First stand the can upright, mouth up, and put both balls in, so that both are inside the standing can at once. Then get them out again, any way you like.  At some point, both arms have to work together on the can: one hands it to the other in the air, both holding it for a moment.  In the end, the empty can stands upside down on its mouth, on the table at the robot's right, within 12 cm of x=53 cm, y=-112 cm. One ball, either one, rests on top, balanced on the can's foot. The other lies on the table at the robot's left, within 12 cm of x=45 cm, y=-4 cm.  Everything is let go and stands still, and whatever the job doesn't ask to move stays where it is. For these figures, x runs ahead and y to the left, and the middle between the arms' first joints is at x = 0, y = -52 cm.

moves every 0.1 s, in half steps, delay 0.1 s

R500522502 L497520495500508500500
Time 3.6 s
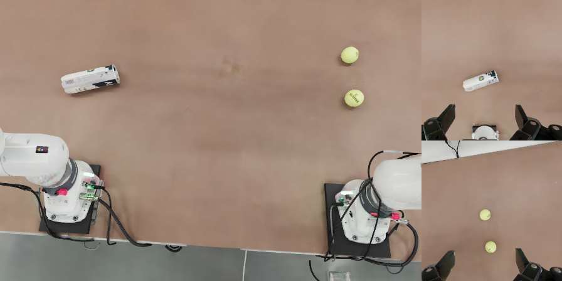C572 R657642423505600507598496481084e644599301 L400646422500600494600500494085e382597311

R499544504500496500500 L492542490500516500500
R497570508498494502500 L487568483502526498500
R497588508498492502500 L484584479502532498500
R495582505498490502500 L481576472504530499500
R493584505500490502500 L480574466504530499500
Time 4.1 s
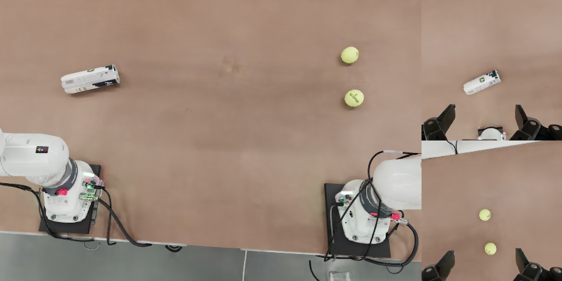C572 R657651424505600506598496482084e644599301 L399656422499600492599500483085e382597310

R493584505500490502500 L478574463507532497500
R491586504500490502500 L479578461507534497500
R489592504500488502500 L479582461507536497500
R489594506500488502500 L479586460507536497500
R488592508499488504500 L481584462507536497500
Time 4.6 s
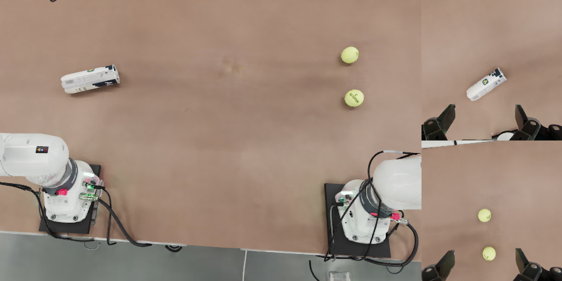C572 R657670425505600505599496488084e644599302 L395673418498600493593499462085e382597304

R488592508499488504500 L483584462507536497500
R488594510499488504500 L483584462507538497500
R486592510499490504500 L484582465507538497500
R486592510499490504500 L484582465507538497500
R484592509499488504500 L484582465507538497500
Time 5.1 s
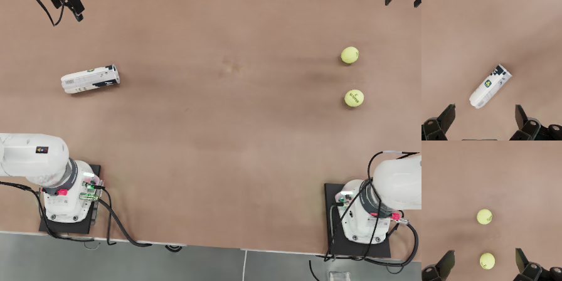C572 R657686427504600504600496493084e644600305 L393689414498600494583498445085e381596301

R484590509499488504500 L484578466507536497500
R484592509499488504500 L484578466507536497500
R486592512499490506500 L482578466507538497500
R486590512499490506500 L484578466506538499500
R485592514499490506500 L483580468506538499500
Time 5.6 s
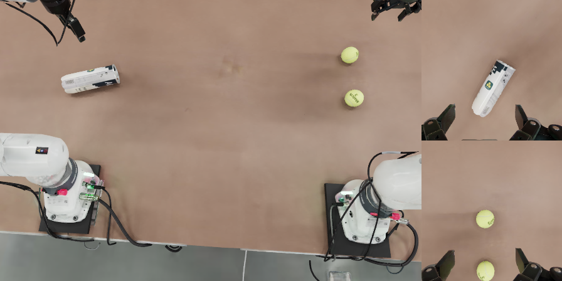C572 R656704428503600502600497498084e645602311 L390706409499600495570498428085e380596301

R485592514499490506500 L483582470506538499500
R485592514499490506500 L483582472506538499500
R483592513499490506500 L480584476504538499500
R483592513499490504500 L482586478504538499500
R486584512499490504500 L483582483504536501500
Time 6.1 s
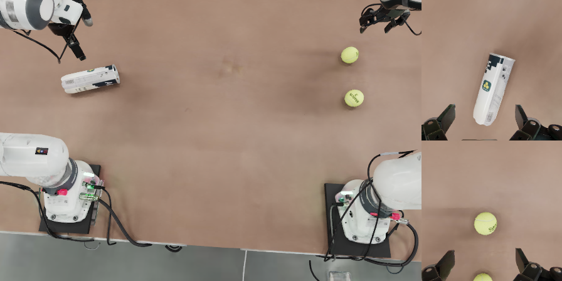C572 R655722429502600500600497504084e646606320 L387722404500600498552498415085e380596302

R486562510501492504500 L488564488502528500500
R488552510501492504500 L490554490502524500500
R488540508501492504500 L491544494504522501500
R489536506501494504500 L491538496504520501500
R489532506501494504500 L491534494504518501500
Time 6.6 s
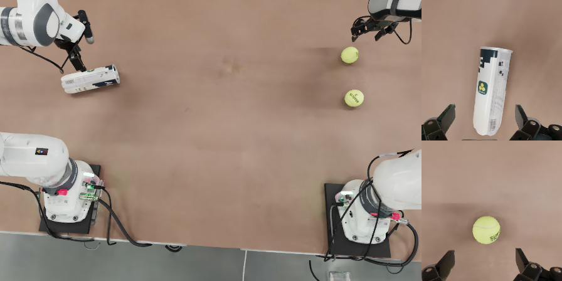C572 R654735431502600500600498508084e646610326 L385733401500600498539498408085e379597307

R491528506501496504500 L493530495504516501500
R491518506 L494520497504512501500
R491514506 L494518499502512500500
R491514506 L494516499502512500500
R491514506501496504500 L494518499502512500500
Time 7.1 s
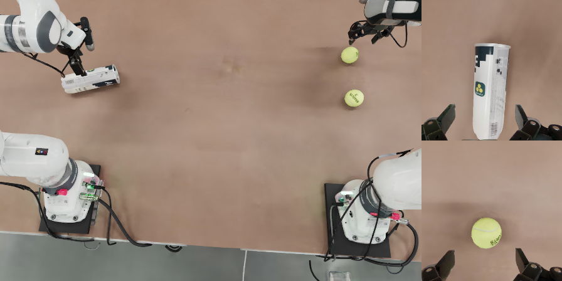C572 R654740431502600499600498509084e647612329 L384738400500600498533498406085e379597310

R491518506501494504500 L494520499504512501500
R491516506501496504500 L496518499504510501500
R491510506 L496512499504508501500
R491504506 L498508500502506500500
R491500506 L498504502502506500500
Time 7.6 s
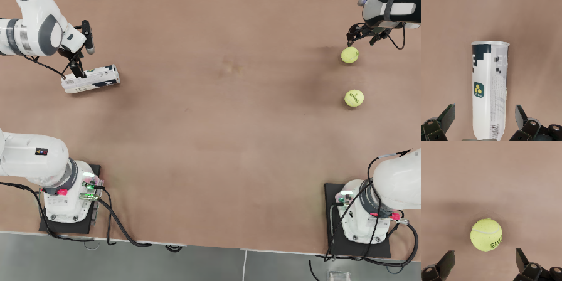C572 R654743431501600499600499510084e647613330 L383741399500600498530499405085e379597311

R491498506 L498502502502506500500
R493498507
R495498505
hold
hold
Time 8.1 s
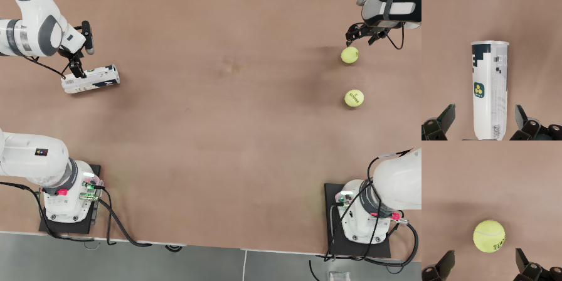C572 R653743431500600500599500511084e647613330 L383741399500600499528499404085e379597311

hold
hold
hold
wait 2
R500522502 L503518496
R501542504 L506536491
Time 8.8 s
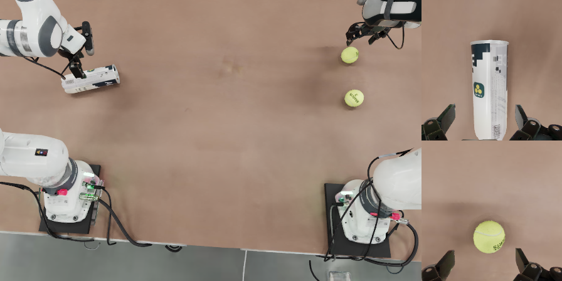C572 R653742432500600500599500511084e647614331 L383741399500600499527499404085e379598312

R501570506 L505564493
R502590511 L507584495
R502578511 L506574501
R502576509 L506576501
R503572507 L506574501
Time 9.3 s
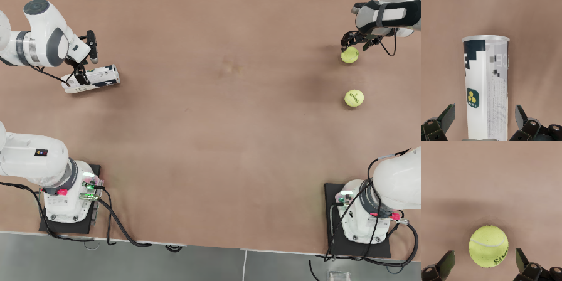C572 R653756432499600499599501510084e648619337 L383753398499600500527500404085e380600321

R504560503 L506564503
R502552500 L506554503
R504530501 L506534503
R504514503 L507516507
R504500503 L508502510
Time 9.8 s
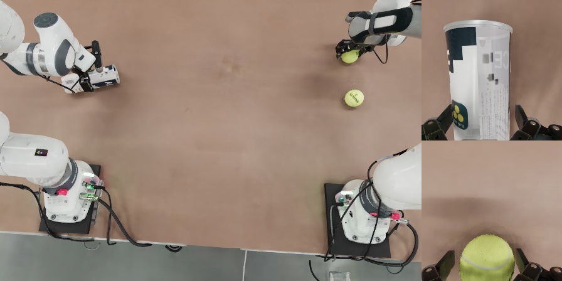C572 R653765432499600499599501510084e648623341 L383763396499600499527500404085e381603330

R504496503 L508496512
R504496501 L508496512
R504496499 L508496512
R502498498500498498460 L508496510500496498460
R502498498500498498460 L507498505500496498460
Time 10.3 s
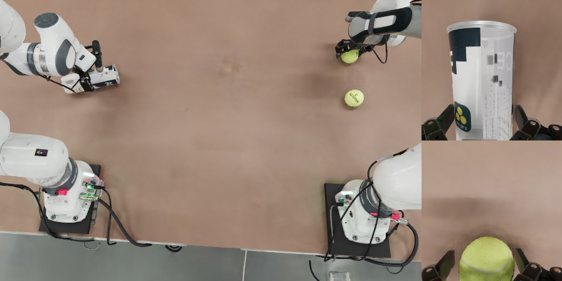C572 R653765433499600500599501510084e648624342 L383763398499600500527500404085e381604331

R503498496500498498460 L504500501498498500460
R503498496500498498460 L503502496498498500460
R503498496500498498460 L501502496498500500460
R503498496500500498460 L499502496498498500460
R503498496498500498460
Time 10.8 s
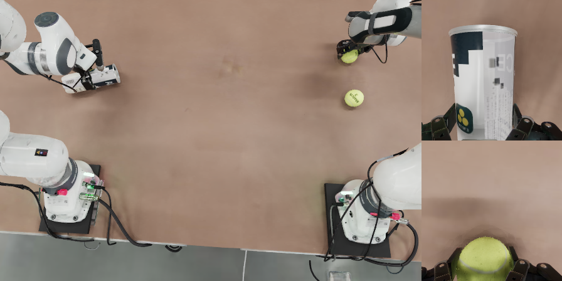C572 R653765433499600500599501511066e648624342 L384762398500600500528500404075e381604331

R503498496
R503498496
R503498496
R501498496
R497478495500496498490 L504478499
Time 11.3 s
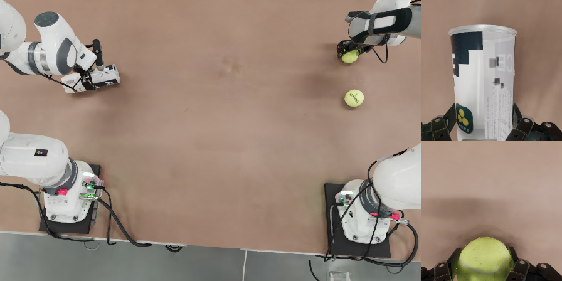C572 R653765433499600500599501511066e648623341 L384762398500600500528500404075e381603330

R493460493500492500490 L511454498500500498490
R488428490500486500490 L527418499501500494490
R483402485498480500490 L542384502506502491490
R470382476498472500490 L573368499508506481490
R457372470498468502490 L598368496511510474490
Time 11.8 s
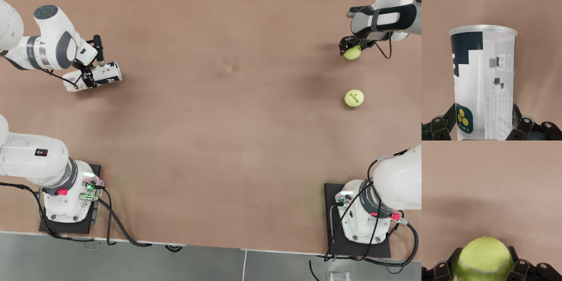C572 R652755433501600500598499519066e647619337 L390753398504600498529497404075e381601324

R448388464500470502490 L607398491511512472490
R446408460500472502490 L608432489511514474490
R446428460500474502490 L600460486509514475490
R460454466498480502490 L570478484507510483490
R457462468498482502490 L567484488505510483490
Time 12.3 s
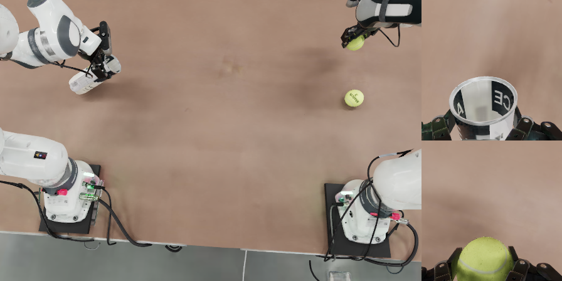C572 R643737429501600501594499534066e645610326 L410741398523597501522496403075e383598312

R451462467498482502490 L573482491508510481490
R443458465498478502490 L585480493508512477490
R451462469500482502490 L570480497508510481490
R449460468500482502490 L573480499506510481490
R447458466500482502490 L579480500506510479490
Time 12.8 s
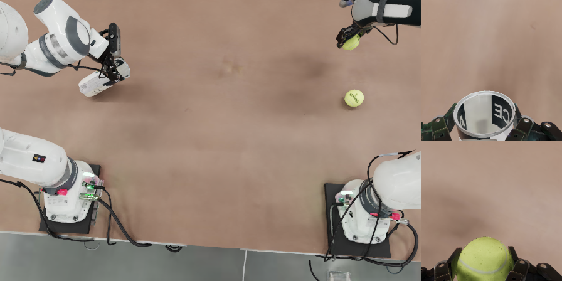C572 R635731425501600500590499543066e642607320 L424739396535594502516496401075e384598312

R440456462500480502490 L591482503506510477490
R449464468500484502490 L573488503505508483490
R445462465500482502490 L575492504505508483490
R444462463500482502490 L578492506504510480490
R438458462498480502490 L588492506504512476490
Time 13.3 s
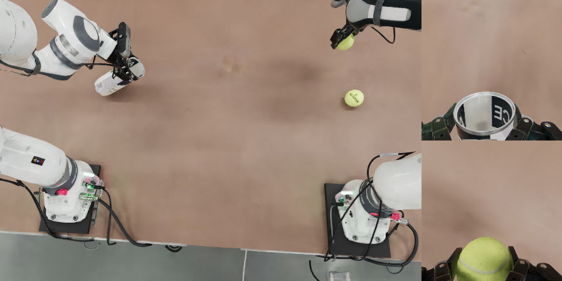C572 R626726420501600500586499551066e640604315 L438736395547588502512496401075e386598313

R449464468500484502490 L570494507503510482490
R447462468500482502490 L574496508505508483490
R445460467499482504490 L578496506504508480490
R438458462497480504490 L591496505504510476490
R447464468499484504490 L570498505503508482490
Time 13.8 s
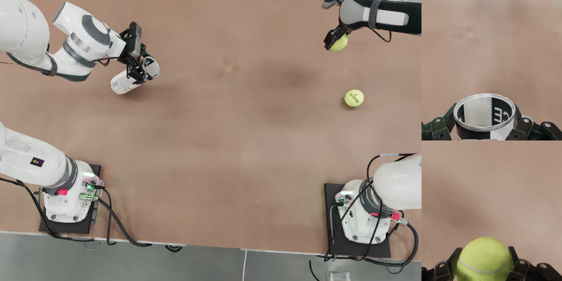C572 R617720416502600500581498559066e638602309 L453734395560580500506496400075e388599317

R443462467499484504490 L572500505503508482490
R441460467499482506490 L576500506503508482490
R434458463497480506490 L589498504502510478490
R443464467499484506490 L570502505503508484490
R439462466499484506490 L572504505501508482490
